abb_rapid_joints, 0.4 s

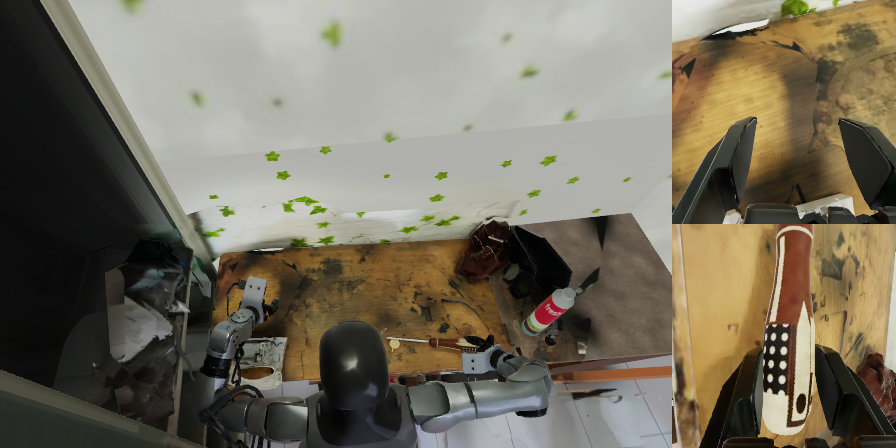R joints -4 -93 51 25 -4 -49 -17, 184 -329 38, 60 36 -71, 77 -2 64, 30. L joints -33 69 5 -17 -83 69 12, 326 207 136, 69 -25 -68, -34 -94 0, 57. Camera -133 46 1145, 56 -4 -83, -9 -100 -1
T_ROB_R: MoveAbsJ [-4.1,-92.7,51.3,25.0,-4.4,-48.8,-17.0], vmax, fine, tool0;
T_ROB_R: g_MoveTo 29.9;
T_ROB_L: MoveAbsJ [-32.6,69.0,5.5,-16.8,-83.0,69.2,11.8], vmax, fine, tool0;
T_ROB_L: g_MoveTo 57.2;

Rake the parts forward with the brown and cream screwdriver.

T_ROB_R: MoveAbsJ [-6.2,-92.9,52.3,30.3,4.7,-56.0,-7.3], vmax, fine, tool0;
T_ROB_R: g_MoveTo 0.0;
T_ROB_L: g_MoveTo 57.1;
